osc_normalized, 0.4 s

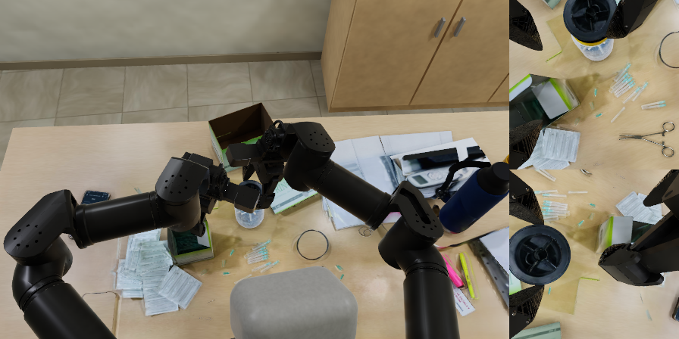R 503 70 163, -13 36 -93, 94 34 0, 81. L 426 168 184, 0 0 -100, -94 34 0, 92. Camera 2 36 1196, 49 2 -87, 2 -100 -1

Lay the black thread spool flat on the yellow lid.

[0.010, 0.008, -0.057, 0.000, 0.000, 0.000, -0.50, 0.000, 0.000, 0.000, 0.000, 0.000, 0.000, -1.00]
